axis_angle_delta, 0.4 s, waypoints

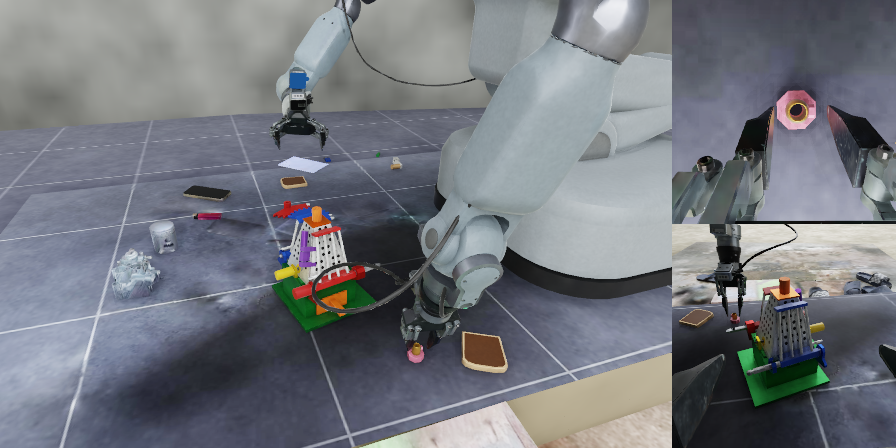R 416 -198 262, 17 94 -30, 98 -16 8, 101. L 323 262 30, -6 -33 -94, -99 16 0, 36. Camera 642 747 584, -28 -83 -48, -95 31 0

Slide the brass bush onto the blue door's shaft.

right position: 0.0 0.0 0.0; rotation: -0.95 -0.21 0.23 0.1; gripper: 10.1
left position: 0.0 0.0 -0.3; rotation: 0.79 -0.28 0.55 0.1; gripper: 0.0
